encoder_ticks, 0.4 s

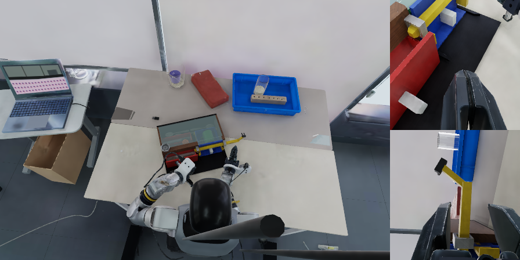R joints -11 2 22 4 79 -39 -11, 360 -131 68, 96 -26 -8, -11 -10 -99, 34. L joints -13 42 -7 -49 -60 69 9, 250 56 86, 61 -55 -57, -67 -74 0, 0. Camera -101 41 1093, 48 2 -88, 7 -100 1
1929,2067,2301,2090,2951,1599,1917,34,1900,2527,1964,1491,1360,2831,2154,0

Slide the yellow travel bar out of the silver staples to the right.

1927,2076,2319,2091,2971,1589,1937,34,1900,2532,1960,1493,1355,2825,2158,0
